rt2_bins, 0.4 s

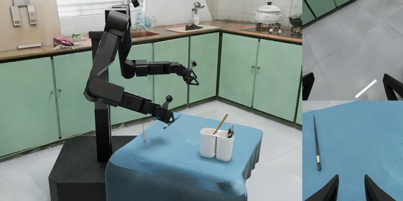R 395 -257 100, 58 55 -61, 67 -74 -3, 36. L 604 268 160, 82 9 -56, 0 -99 -15, 99. Base. Camera 262 -2027 856, 2 94 -34, 100 -2 0

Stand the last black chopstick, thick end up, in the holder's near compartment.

0 115 152 113 117 136 153 159 128 128 128 128 128 128 3 128 128 128
